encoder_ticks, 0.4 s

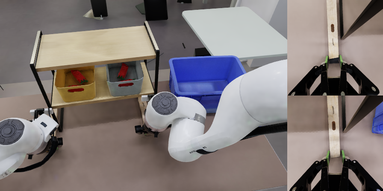R joints -12 2 43 -143 -42 161 67, 463 -126 16, 42 1 -91, 3 -100 0, 43. L joints -2 -9 -10 -159 40 173 -53, 450 277 15, 42 2 -91, 4 -100 0, 41. Camera -69 -11 806, 68 -11 -73, -16 -99 0
1910,2071,2535,417,1575,3880,2807,43,2023,1946,1937,240,2501,4013,1444,41

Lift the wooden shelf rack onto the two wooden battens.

1926,1991,2534,406,1758,3867,2657,54,1941,1882,1989,237,2361,3952,1562,54
